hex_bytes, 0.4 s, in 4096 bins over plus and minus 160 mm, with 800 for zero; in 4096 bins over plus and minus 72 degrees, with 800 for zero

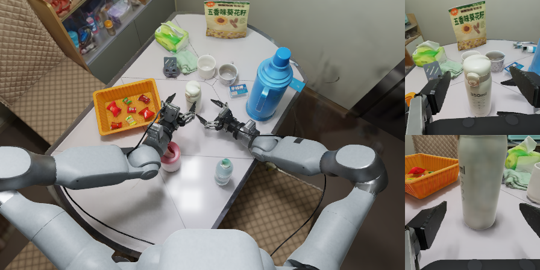R 17 1073 539, -73 23 65, 66 -1 75, 90. L -52 941 507, 37 32 87, 92 1 -39, 75. Camera 1147, 1 93 37, 100 -1 0

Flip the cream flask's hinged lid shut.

80880A7CB7FF8028041A97FC8048078017FF8013E9
